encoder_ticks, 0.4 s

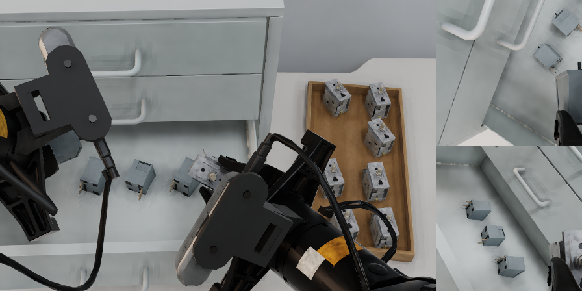R joints 45 91 -43 32 -25 -66, 335 -16 262, 78 52 -36, 62 -51 60, 25. L joints -33 90 -71 10 47 35, 361 147 274, 51 -12 -85, -80 -42 -42, 19. Camera -1 -3 765, 60 -1 -80, -1 -100 1
2555,3080,1557,2411,1766,1293,25,1669,3076,1235,2160,2586,2449,19

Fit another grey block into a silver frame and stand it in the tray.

2655,3071,1565,2423,1694,1257,0,1662,3060,1220,2135,2620,2589,0
